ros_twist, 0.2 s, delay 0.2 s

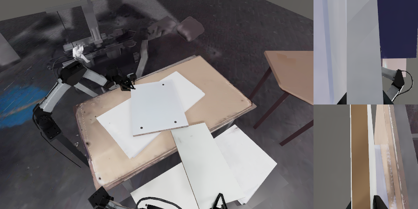R 372 -628 84, 90 43 -1, -2 2 -100, 12. L 519 118 76, 9 -100 0, 2 0 100, 19. Camera 113 -516 873, 42 43 -80, 70 -71 -1

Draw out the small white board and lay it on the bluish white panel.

right_twist: {linear: {x: 0.005, y: 0.009, z: -0.023}, angular: {x: 0.00, y: 0.00, z: 0.02}}
right_gripper: {position: 0.000}
left_twist: {linear: {x: -0.003, y: -0.002, z: -0.001}, angular: {x: 0.00, y: 0.00, z: 0.00}}
left_gripper: {position: 0.000}
